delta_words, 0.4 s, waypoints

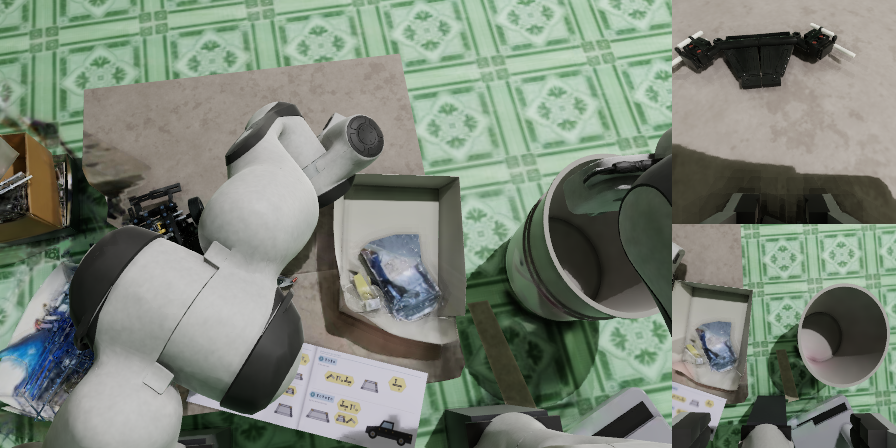R 342 550 193, 1 100 1, 100 -2 9, 78. L -59 971 405, -37 91 16, 41 1 91, 23. Camera 989, 0 96 29, 100 0 0

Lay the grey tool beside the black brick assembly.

R right 0 L down 2 away 1 tipaway 0 close 3
